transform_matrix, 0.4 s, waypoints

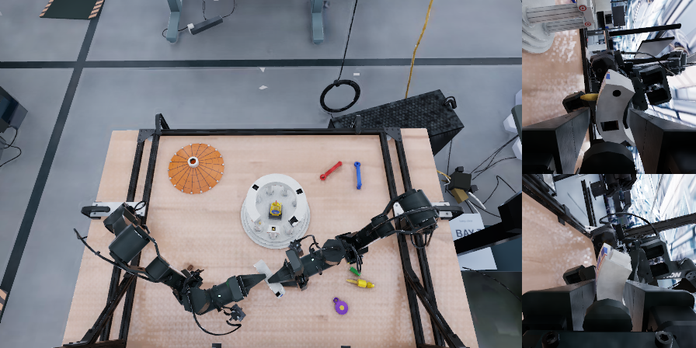R -185 -12 122, -40 91 -9, 20 18 96, 29. L -171 23 119, 40 -92 1, -10 -4 99, 40. Camera -265 1 1040, 41 3 -91, 1 -100 -2
right matrix: -0.896 0.200 -0.397 -0.185 -0.364 0.182 0.913 -0.012 0.255 0.963 -0.090 0.122; gripper: 0.029
left matrix: 0.911 -0.103 0.399 -0.171 0.398 -0.036 -0.917 0.023 0.109 0.994 0.008 0.119; gripper: 0.040

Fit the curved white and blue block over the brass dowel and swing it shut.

right matrix: -0.896 0.198 -0.397 -0.185 -0.364 0.184 0.913 -0.012 0.254 0.963 -0.092 0.122; gripper: 0.000
left matrix: 0.912 -0.103 0.396 -0.168 0.395 -0.032 -0.918 0.014 0.107 0.994 0.011 0.120; gripper: 0.042
